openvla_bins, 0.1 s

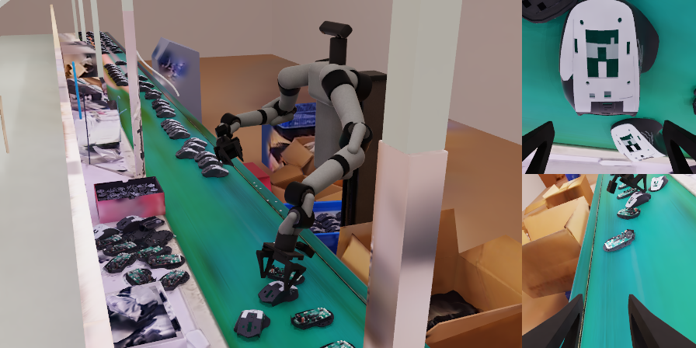R -88 -47 2020, 43 55 -72, -88 44 -19, 37. L 39 288 1498, -26 96 9, 66 24 -71, 89. Camera 842, 0 -94 -34

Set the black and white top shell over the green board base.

128 128 128 128 128 128 108 129 132 130 128 129 127 255
